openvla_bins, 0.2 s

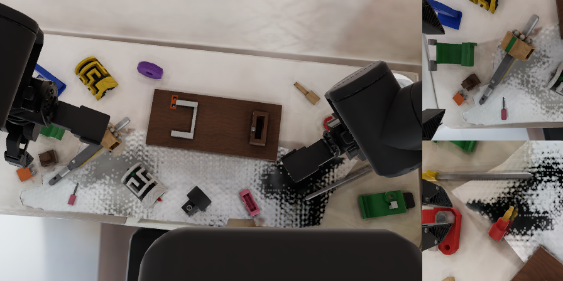R 264 -3 838, 23 11 97, -49 -84 22, 24. L -310 -16 761, -24 22 95, -27 92 -28, 100. Camera 855, 0 -21 -98

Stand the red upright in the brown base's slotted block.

127 127 127 129 128 128 0 128 128 128 128 128 128 236
